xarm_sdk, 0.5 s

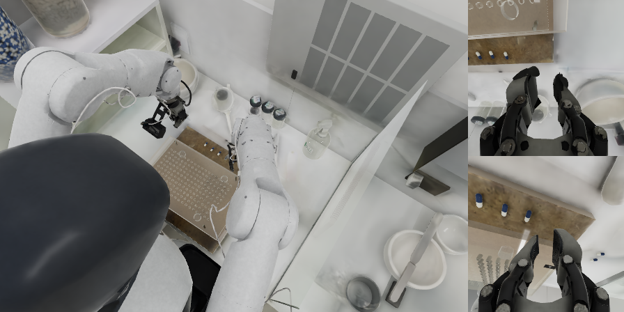R 477 -5 61, 0 0 -100, 40 -92 0, 18. L 455 285 139, 0 -1 -100, 0 100 -1, 19. Camera 143 -190 999, 33 24 -91, 59 -81 0
right.set_servo_cartesian([477.3, -5.3, 60.9, -179.8, 0.1, 23.5])
right.set_gripper_position(128)
left.set_servo_cartesian([454.8, 284.7, 139.2, -179.6, -0.2, 179.9])
left.set_gripper_position(131)

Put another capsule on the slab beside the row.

right.set_servo_cartesian([478.6, -57.1, 66.1, -179.9, 0.1, 61.8])
right.set_gripper_position(131)
left.set_servo_cartesian([454.9, 284.5, 139.3, -179.6, -0.3, 179.9])
left.set_gripper_position(133)
